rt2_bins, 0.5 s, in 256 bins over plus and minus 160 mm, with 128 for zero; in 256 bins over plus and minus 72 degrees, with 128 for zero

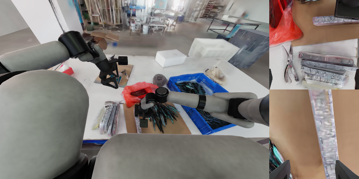R 350 -3 114, -4 2 -100, 3 100 2, 49. L 429 149 356, 4 -42 -91, -100 -10 0, 89. Base. Camera 65 62 676, 69 -2 -72, 1 -100 4

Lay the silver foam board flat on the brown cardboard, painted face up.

0 110 145 126 127 126 147 113 128 128 128 128 128 128 1 128 128 128
